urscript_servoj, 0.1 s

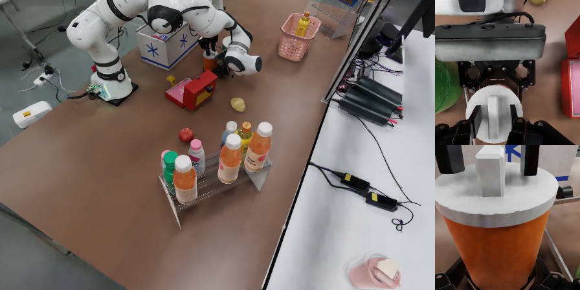R joints 13 56 23 -91 20 99 -146, 328 -127 15, -82 16 -55, 19 98 0, 87. L joints -50 39 -23 -90 34 130 -76, 327 -128 139, 24 -4 -97, -18 -98 0, 40. Camera 867 -1152 877, -24 54 -81, 88 47 5
servoj([0.2242, 0.9840, 0.3974, -1.5813, 0.3444, 1.7326, -2.5395]) # right
rq_move(2) # right
servoj([-0.8644, 0.6816, -0.4019, -1.5750, 0.5989, 2.2764, -1.3260]) # left
rq_move(137) # left

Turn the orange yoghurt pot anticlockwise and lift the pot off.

servoj([0.2235, 0.9825, 0.3974, -1.5836, 0.3444, 1.7341, -2.5395]) # right
rq_move(0) # right
servoj([-0.8613, 0.6731, -0.4030, -1.5857, 0.5978, 2.2752, -1.3256]) # left
rq_move(138) # left
